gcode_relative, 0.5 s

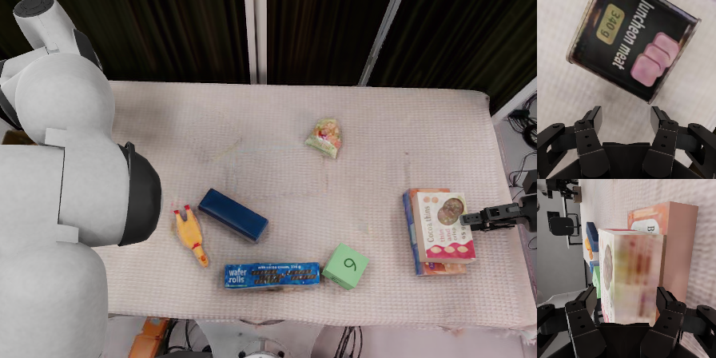R 408 -426 90, -11 89 -44, 4 -43 -90, 65. L 665 442 37, -4 3 -100, 89 46 -3, 55. Camera 181 -4 868, 36 1 -93, 6 -100 1

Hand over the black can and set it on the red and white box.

T1 G91 G1 X1.3 Y-19.6 Z8.8 A0.0 B0.0 C0.0 S65.4
T2 G91 G1 X-11.8 Y21.9 Z-5.1 A-0.2 B-0.1 C-0.2 S54.6
